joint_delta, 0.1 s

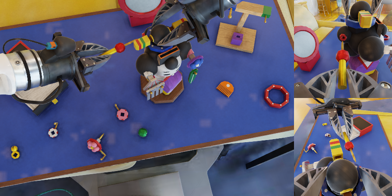R joints 15 -41 -33 -85 67 -1 58, 437 -58 438, -7 76 -65, 100 9 0, 45. L joints -1 -21 33 -104 -67 -10 -28, 432 76 386, 32 -84 -44, -94 -34 -2, 11. Camera 78 31 1036, 34 -5 -94, -15 -99 0

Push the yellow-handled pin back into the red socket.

R500500500500500500500455 L500496499499499501505489
